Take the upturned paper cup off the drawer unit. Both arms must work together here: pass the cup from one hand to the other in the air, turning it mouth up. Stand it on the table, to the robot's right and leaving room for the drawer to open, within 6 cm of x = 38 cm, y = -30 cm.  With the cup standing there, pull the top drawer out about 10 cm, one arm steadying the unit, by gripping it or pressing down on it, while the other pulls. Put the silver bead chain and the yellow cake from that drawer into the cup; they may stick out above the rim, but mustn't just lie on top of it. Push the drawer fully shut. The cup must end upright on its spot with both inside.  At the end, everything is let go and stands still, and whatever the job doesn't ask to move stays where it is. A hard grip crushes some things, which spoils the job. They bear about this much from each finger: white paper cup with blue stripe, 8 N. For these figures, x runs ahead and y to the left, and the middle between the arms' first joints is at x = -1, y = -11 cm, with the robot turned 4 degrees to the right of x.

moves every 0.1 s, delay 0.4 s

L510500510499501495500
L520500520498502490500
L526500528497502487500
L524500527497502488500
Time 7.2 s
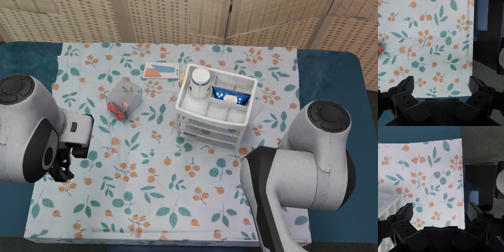C565 R559712314500600497491497400085e547624198 L432710324502600499495500400085e423623208

L524499525498502488500
L524499524498502488500
L525500526498502488500
L525500526498502488500
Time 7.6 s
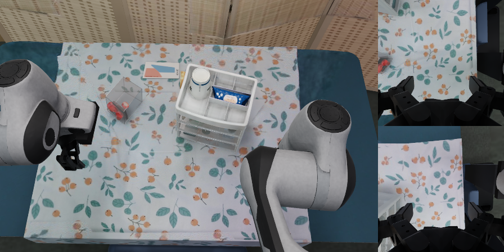C565 R559712314500600497491497400085e547624198 L440710332515599497492498400085e422620217

L524499526498502488500
L524499525497502487500
L524499525497502487500
L524499525498502488500
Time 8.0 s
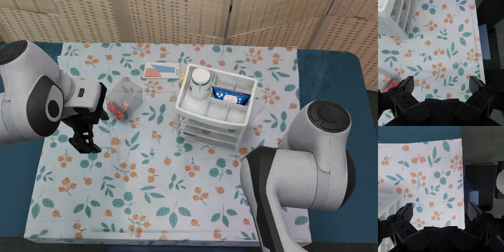C565 R559712314500600497491497400085e547624198 L450709342532595494489497401085e421617231

L524499525498502488500
L524499525497502488500
L523499526497502488500
L524499526498502488500
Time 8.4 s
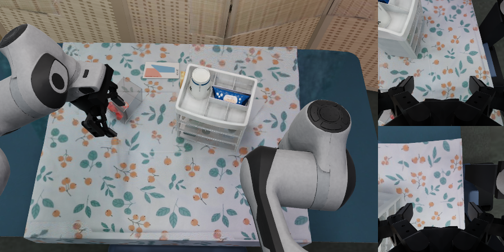C565 R559712314500600497491497400085e547624198 L459709352548587490486496401085e423617245

L525498525498502487500
L524499525498502488500
L523500525498502488500
L523499525498502488500
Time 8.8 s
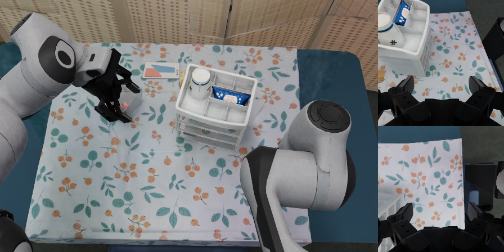C565 R559712314500600497491497400085e547624198 L469709363562578486483496402085e426618259

L523499525497502487500
L523499526497502488500
L524499526498502488500
L524498526498502488500
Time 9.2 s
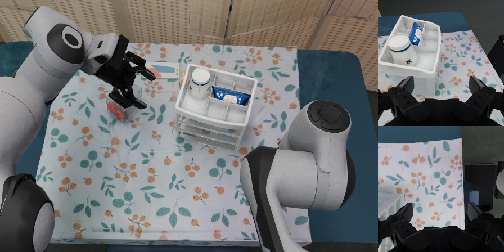C565 R559712314500600497491497400085e547624198 L479709373574565483480497402085e429623272

L522498523498502488500
L517500520498502490500
L514499516499501493500
L507498509499501496500
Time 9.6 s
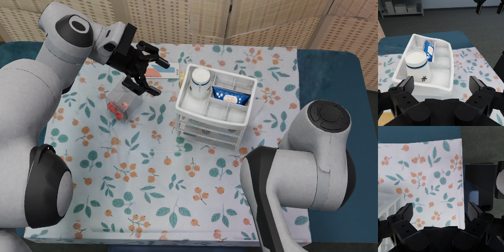C565 R559712314500600497491497400085e547624198 L489708383584551479477498403085e432630285

L506499507499501497500
L506499507499501496500
L508500509499500496500
L507501508499500496500
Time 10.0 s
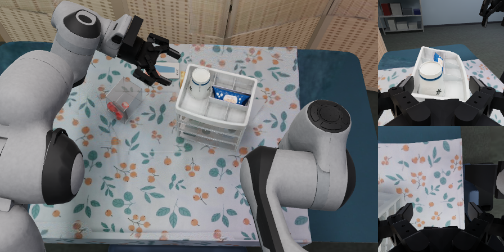C565 R559712314500600497491497400085e547624198 L495708390589540476475499403085e432637295

L505500506499500497500
L505499506499501497500
L505499506
L505500506500500497500
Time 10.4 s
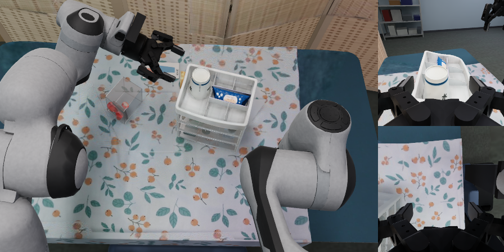C565 R559712314500600497491497400085e547624198 L498708393590535475474499403085e433640298

L502500504
hold
hold
hold
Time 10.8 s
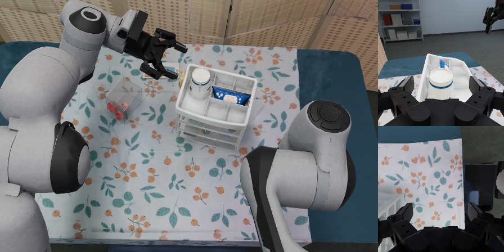C565 R559712314500600497491497400085e547624198 L500708395591532474473500404085e433643301

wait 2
L509507496
L519513492
L526517491
L524515492500498500500
L511508497
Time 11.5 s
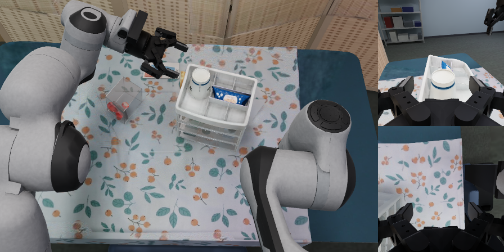C565 R559712314500600497491497400085e547624198 L500708396592530475473500404085e433644301

L510506496
L512504496
L517506495
L510505497
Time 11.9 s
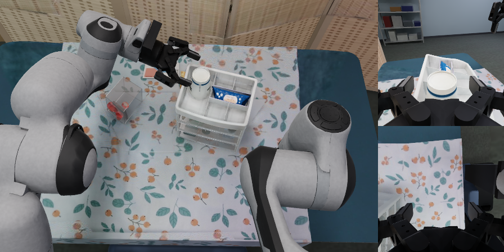C565 R559712314500600497491497400085e547624198 L510714392592530475474500404085e436644301

L505503499
L505503499
L508503498
L509504499
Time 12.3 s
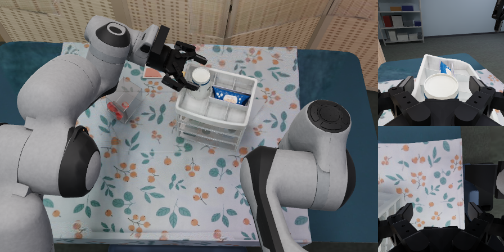C565 R559712314500600497491497400085e547624198 L515716391592530475474500403085e438644301

L507503499
L506504499
L506503499
L504502500
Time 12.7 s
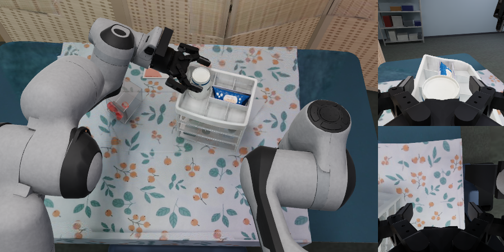C565 R559712314500600497491497400085e547624198 L517717390592530475474500403085e438644301

hold
hold
hold
hold
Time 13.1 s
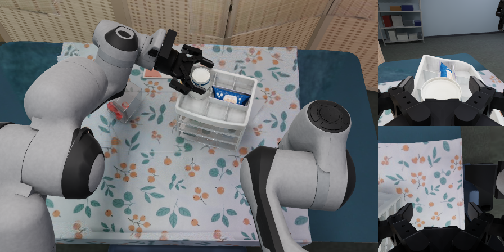C565 R559712314500600497491497400085e547624198 L519718389592530475474500403085e439644301

hold
L500500500500500501462
L500500500500500501462
L500500500500500500465
L499500499500501500474
L499500499500501500484
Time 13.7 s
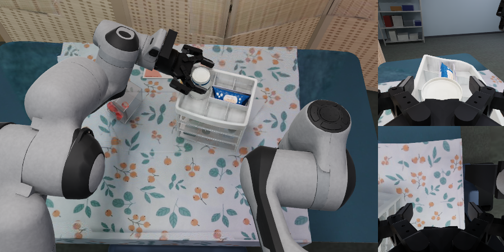C565 R559712314500600497491497400085e547624198 L520718390592530476474500403083e439644301

L499500500500500500493
R496495506503495502500 L499487500
R492489512505489503500 L499474500
R491488513505489504500 L499462499499500501500
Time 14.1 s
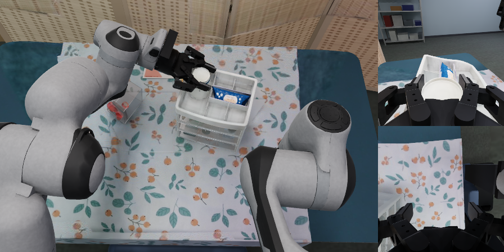C565 R559712314500600497491497400085e547624198 L520718390592530476474500403051e439644300

R493491510504491503500 L499463498
R495493509504492503500 L499466499498500501500
R496495507503495502500 L499479499
R495492508503493503500 L499487489494499502500
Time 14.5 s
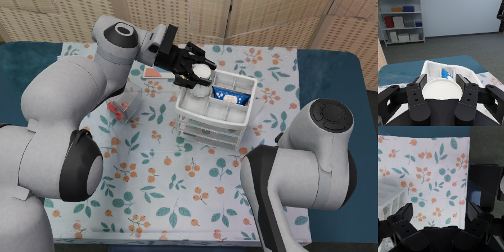C565 R557709317498600502501502400085e549624197 L520711390592530476475500403047e439642299

R492489512505489504500 L499490480490498503500
R490486516506487505500 L500492470490497503500
R491488515506487505500 L501497467490496503500
R491489516505488505500 L502506465490496503500
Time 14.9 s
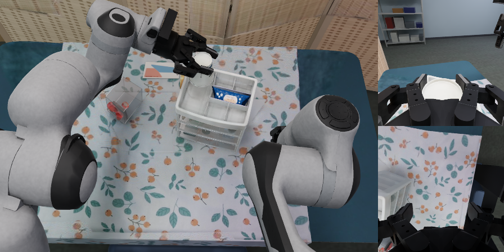C565 R555706320494600506512507401085e551624197 L520699389592531476476497403047e438637294

R491488516506488504500 L502506466490496503500
R490487516506487504500 L501502467490496504500
R490487515506487505500 L501502466490496503500
R492488515505487505500 L502503466490497503500
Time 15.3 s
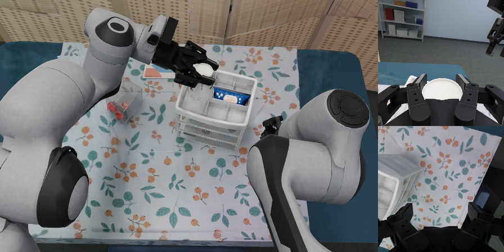C565 R551701325486598513529516406085e555624198 L521698378592530475480481404047e437631286

R492488516505487504500 L502504466490497503500
R490488516506487504500 L501501480479492507500
R490487516506488505500 L500499494468488510500
R491487515506488505500 L499498502464488511500
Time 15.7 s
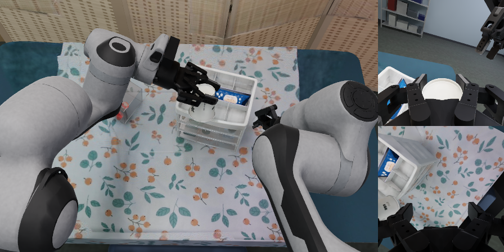C565 R547696331477596518545527415085e559623200 L522699364592530475486466407047e436625277

R491487515505487504500 L500499501464488510500
R491488515505487504500 L499500499464489510500
R491487516505487505500 L500499500464488511500
R491487516506487505500 L500499500464488511500
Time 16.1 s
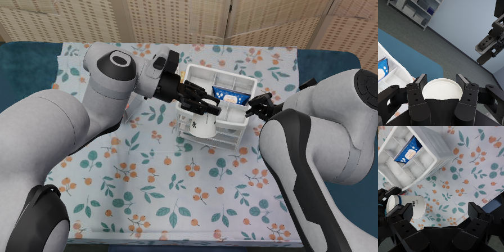C565 R543690337467592521558537427085e563622204 L522700357592531476503434425047e435623271

R491487515506487505500 L500499500464488511500
R490487515506487504500 L500499499464489511500
R491487515505487504500 L499499500464489511500
R492488514505489504500 L499499500467490510500
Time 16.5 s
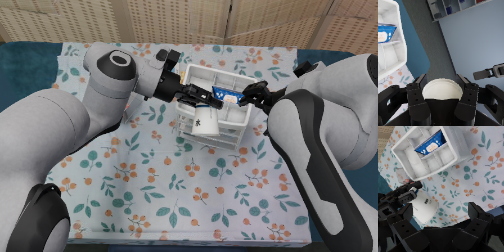C565 R539685343458588521568546443085e566621210 L522700357592531476524407473047e435623272

R493490512504490504500 L499499500473491508500
R495493509503492503500 L500500499478493507500
R497496506501496502500 L500500499488496504500
R498496505501497501500 L500499500491497503500
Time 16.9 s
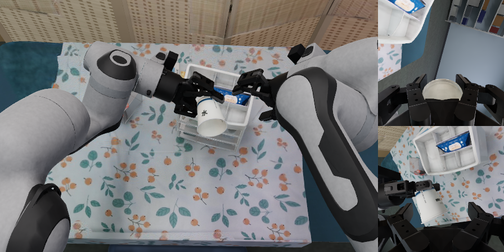C565 R535680349449584520574554461085e568620216 L522700357592531475537412530047e435623272

R497496504502495501500 L499499500488496504500
R497495506502495502500 L500499499487496504500
R497496507502496502500 L500499499488496504500
R497496506502495501500 L500499499488496504500
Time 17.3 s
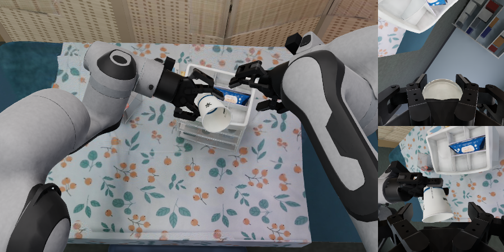C565 R533677352444581518575558470085e569619221 L522700357592531475540427555047e435623272

R497495505502496501500 L499499500489497503500
R498498504 L499499499479493506500
L499499499467489510500
L500499500464488511500
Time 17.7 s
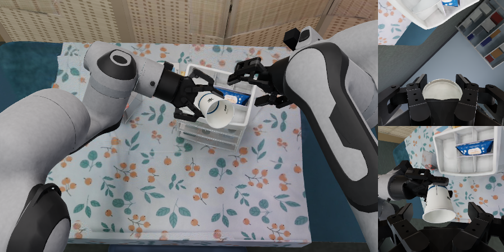C565 R532675354442579517576561477085e569619223 L522700357592531475539440570047e435623272

L500498500464488511500
L500499500480494506500
L500499500496499502500
hold
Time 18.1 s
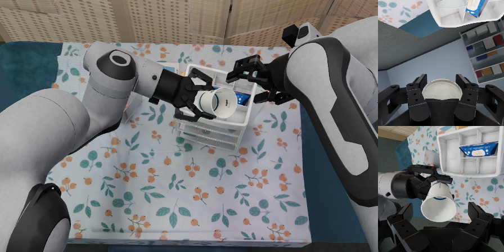C565 R531675355441579516576562479085e568619224 L522700357592531475533475591047e435623272

hold
hold
hold
hold
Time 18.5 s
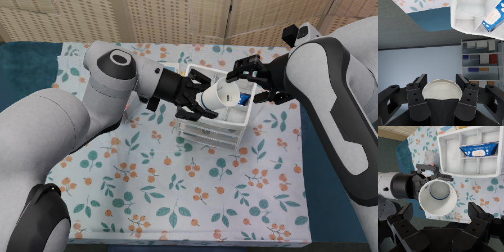C565 R531675355440579516576562480085e568619224 L522700357592531475526500597047e435623272

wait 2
R491509503499499498500
R481518506498499497500
R478523508498500497500
R483520506
R489517502
R488518502
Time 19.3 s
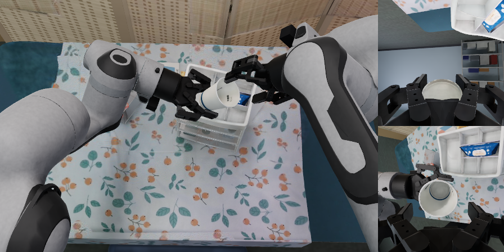C565 R529677355441580515577561480085e568619225 L522700357592531475526500597047e435623272

R490512502
R496504501
R502497499500500500482
R502498498500500500482
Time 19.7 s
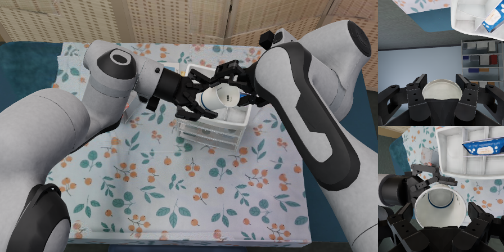C565 R522685358443581514578559479085e565618230 L522700357592531475526500597047e435623272

R501500499500500500485
R500500499500500500494
L500500500500500500528
L500500500500500500528
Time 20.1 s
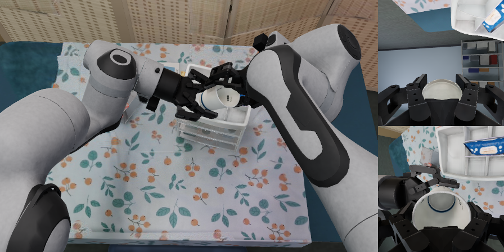C565 R520687358443581514578559479077e564618231 L522700357592531475526500597047e435623272

L500500500500500500525
L500500500500500500516
R513501495 L488496503500500500508
R526502491 L476492507
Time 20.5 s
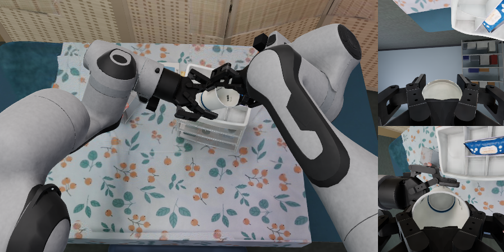C565 R521687358443581514578559479067e564618231 L522700357592531475526500596055e435623272

R528511486499500498500 L471492512
R519519485499500495500 L477495515501500502500
R509529486498500493500 L489504521502501507500
R509530487499500493500 L494508528503501511500
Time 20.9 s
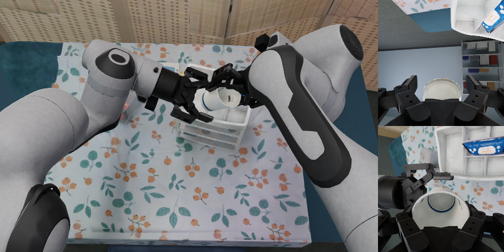C565 R523687358443581514578559479067e565618230 L519699358592532475526500597075e434623272

R511530485499500493500 L496511533503500513500
R510529485499500493500 L496511532503500513500
R509531485498500492500 L496511531504500512460
R509531486498501492500 L495510532503500512460
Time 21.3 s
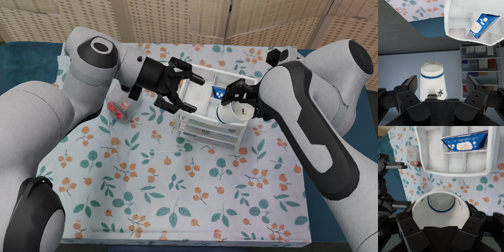C565 R531696352448585513582553478067e566618227 L510698365589538476526500597075e433623273

R510530486498501493500 L495512533503500512463
R510530486499500493500 L496511533503501512472
R511530486499500493500 L496511532504500512481
R509531486499500493500 L496511532503500513490
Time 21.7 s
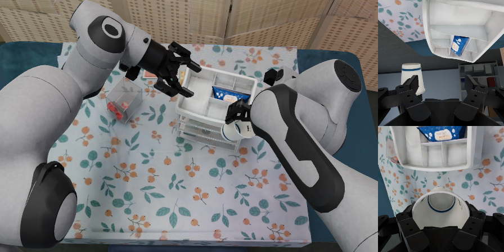C565 R535709346457590510587544477067e566618225 L508702378581555478526500597067e435627280

R509531486498500493500 L496510532503500513500
R510531487498501492500 L496510533503501512500
R510531487498501492500 L495511532503500512500
R510531487499500492500 L494511532503500512500
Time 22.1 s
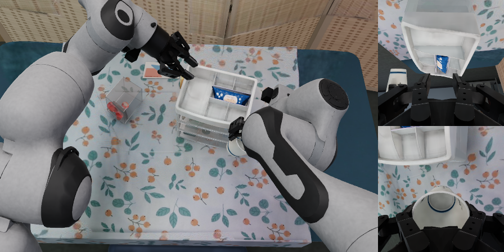C565 R539721340466594508591535476067e565618224 L505707390570569481526500597035e438633288

R510531487499500493500 L498505519502500507500
R510531488498500493500 L500501506
R508532490498500493500 L499500498
R507532493498500492500
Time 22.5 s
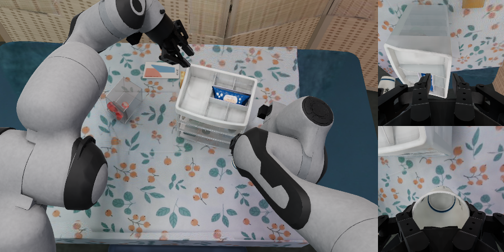C565 R543734334476597506594525475067e563617227 L503712403556582485526500597035e442640296

R504533495499500492500
R503534497499500492500
R502533499499500493500
R502529501498500494500
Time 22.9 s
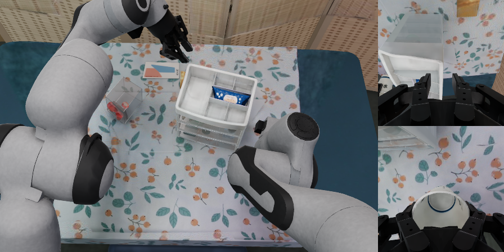C565 R547747329485599503596515474067e559617233 L502712406552584486526500597035e444643299

R500520502499500496500
R500516502500501497500
R500514501
R500513500500500498500
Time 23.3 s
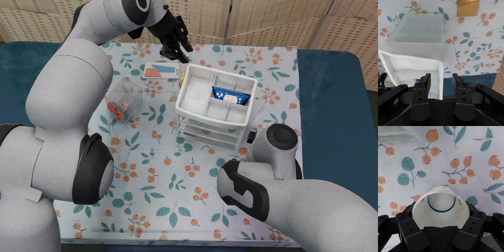C565 R548761328496600500597504474067e554617244 L502712406552584486526500597035e444643299

R499510501
R499505501
R500505501
R500506501
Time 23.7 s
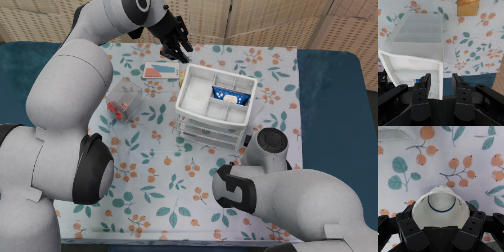C565 R548768328499600500596501474067e550619252 L502712406552584486526500597035e444643299

R499508501
R499508501
R499507501
R500504501
